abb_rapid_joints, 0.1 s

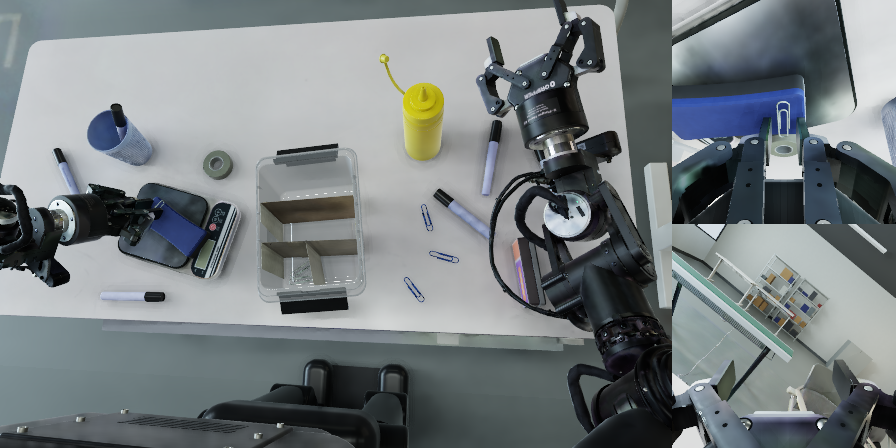R joints 34 -27 39 49 22 27 17, 586 -313 266, 97 22 6, 13 -77 62, 87. L joints -53 51 3 -85 -77 21 4, 376 278 76, 37 -29 -88, 61 79 0, 23. Camera 161 -193 851, 24 17 -95, 7 -98 -16
T_ROB_R: MoveAbsJ [34.0,-27.0,39.0,48.7,22.1,27.4,16.7], vmax, fine, tool0;
T_ROB_R: g_MoveTo 87.4;
T_ROB_L: MoveAbsJ [-53.2,50.8,3.0,-84.8,-77.5,20.6,3.6], vmax, fine, tool0;
T_ROB_L: g_MoveTo 23.4;

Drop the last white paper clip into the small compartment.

T_ROB_L: MoveAbsJ [-53.0,50.7,3.1,-85.3,-77.4,20.7,2.7], vmax, fine, tool0;
T_ROB_L: g_MoveTo 0.0;
